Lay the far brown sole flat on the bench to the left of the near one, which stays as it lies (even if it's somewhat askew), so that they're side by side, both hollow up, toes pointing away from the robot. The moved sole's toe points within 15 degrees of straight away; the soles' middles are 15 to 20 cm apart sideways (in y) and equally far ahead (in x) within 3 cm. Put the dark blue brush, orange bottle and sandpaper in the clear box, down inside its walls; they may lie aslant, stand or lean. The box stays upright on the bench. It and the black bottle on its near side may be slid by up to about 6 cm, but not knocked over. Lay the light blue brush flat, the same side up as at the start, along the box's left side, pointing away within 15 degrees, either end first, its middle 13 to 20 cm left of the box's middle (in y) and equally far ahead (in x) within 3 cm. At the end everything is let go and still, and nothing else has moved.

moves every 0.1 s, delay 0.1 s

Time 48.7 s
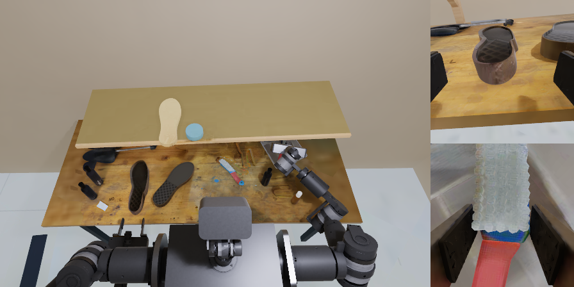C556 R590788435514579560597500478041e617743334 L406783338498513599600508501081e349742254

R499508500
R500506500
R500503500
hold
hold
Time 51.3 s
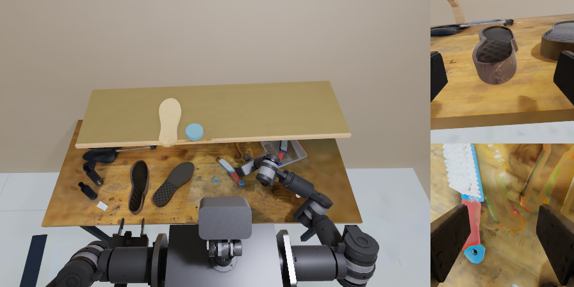C556 R530778399475589538584501554052e601740340 L406783338498513599600508501081e349742254

R451505456499482499500
R453504455500483499500
R456505457500484499500
R457505459500484500500
R464507467500487500500e487492504
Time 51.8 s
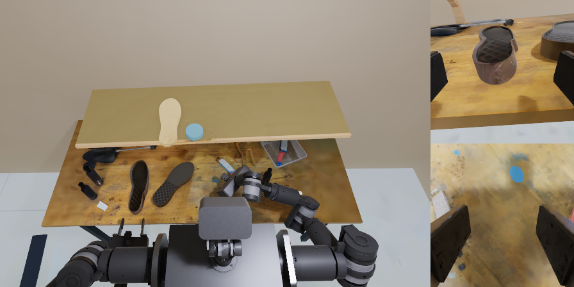C556 R505782375466590527563500578052e589742338 L406783338498513599600508501081e349742254

R470508474500489500500e491489507
R479509483501491500500
R486509489501493500500
R493505495500497500500
R498501499e501494504
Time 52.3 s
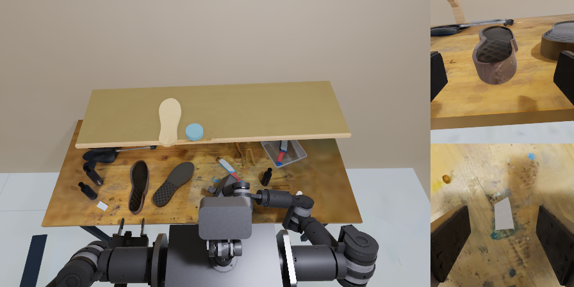C556 R492786364462590521548499588052e584740338 L406783338498513599600508501081e349742254

Re502494505
hold
hold
hold
R497509501500498500500
R495518503500497499500
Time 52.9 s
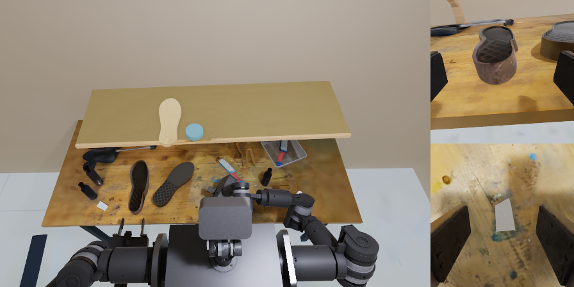C556 R492787364462590521548499588052e584739339 L406783338498513599600508501081e349742254

R495517503
R495513502e502494505
R498506500e504493506
hold
hold
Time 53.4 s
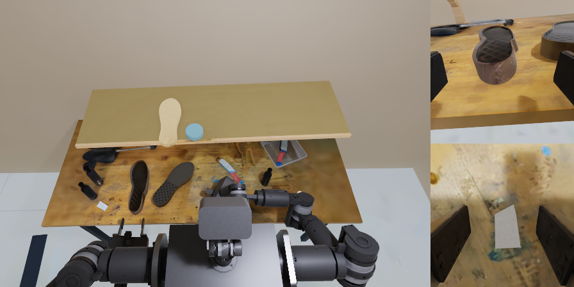C556 R490793364462590520546499589052e584738340 L406783338498513599600508501081e349742254

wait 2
R500501500
R500501500500500500460
R500500500500499500460
R500500501500500500473
R500500500500500501483
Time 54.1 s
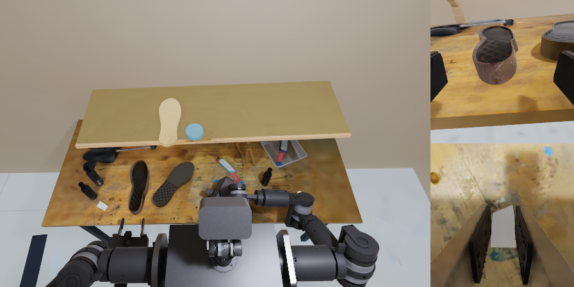C556 R489793364462590520545500589018e584738340 L406783338498513599600508501081e349742254

R500500500500500500484
R500500500500500500484
hold
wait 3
R508492508500503501490
R517484515501505502490
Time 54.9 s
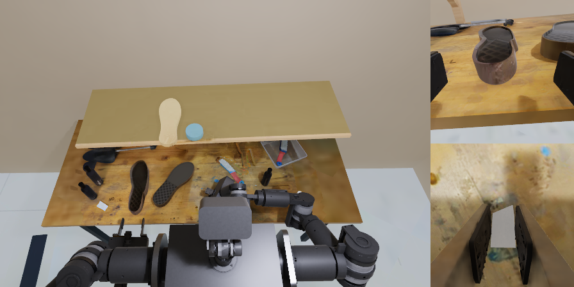C556 R490793365461590520546500589018e586738340 L406783338498513599600508501081e349742254

R529484526501508503490
R538487534501510503490
R543489539502510503490
R545489540502510504490
R546489542502511504490
